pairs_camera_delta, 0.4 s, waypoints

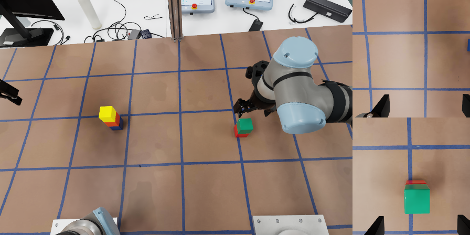R 270 -9 686, 6 41 91, 100 -5 -4, 88. L -512 -41 578, 5 42 91, 100 -5 -3, 88. Camera 808, -6 -42 -91

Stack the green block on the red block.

R: position x=+0 y=+2 z=+1 rotation rx=-0.3 ry=+0.0 rz=+0.0 grip=+1 | L: position x=+0 y=+0 z=+0
